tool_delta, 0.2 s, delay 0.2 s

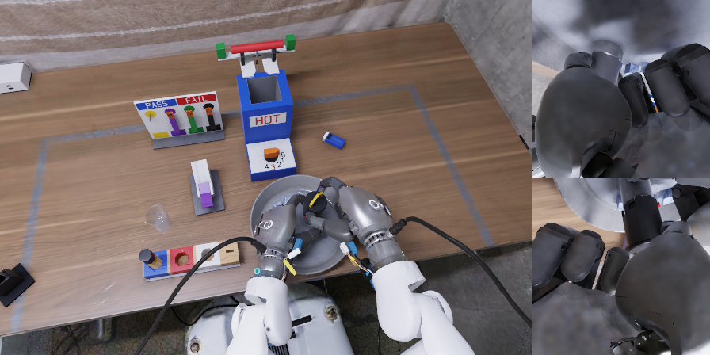R 103 661 274, -64 69 34, -46 1 -89, 44, tips -15 -141 237, -13 -192 237, 4 -143 136, 26 -145 127, 36 -153 115. L 99 732 273, 57 77 30, -46 -1 89, 37, tips -50 148 225, -50 195 226, -16 144 127, 5 147 123, 21 152 116. Camera 763, 0 89 46, 100 0 0

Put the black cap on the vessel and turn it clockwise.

R500500500500500500520t500501500i500499500 L500500500500500500523t498497501i499502500m500500500r500500500
